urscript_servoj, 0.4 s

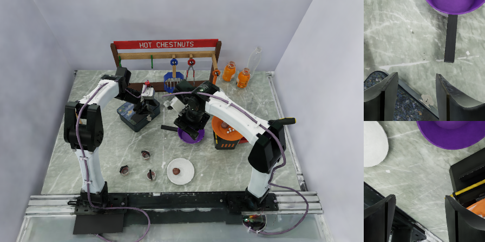R joints 44 104 99 -77 -1 -12, 246 -76 177, 10 10 -99, 83 -56 3, 51. L joints -10 117 92 -54 59 83, 392 108 130, -4 -87 -50, -99 10 -10, 40. Camera -175 17 953, 52 -4 -85, -2 -100 3
servoj([0.7633, 1.8229, 1.7327, -1.3419, -0.0087, -0.2163]) # right
rq_move(108) # right
servoj([-0.1832, 2.0351, 1.5991, -0.9438, 1.0359, 1.4430]) # left
rq_move(141) # left

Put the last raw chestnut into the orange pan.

servoj([0.9011, 1.9120, 1.6462, -1.2052, -0.0032, -0.2141]) # right
rq_move(107) # right
rq_move(140) # left
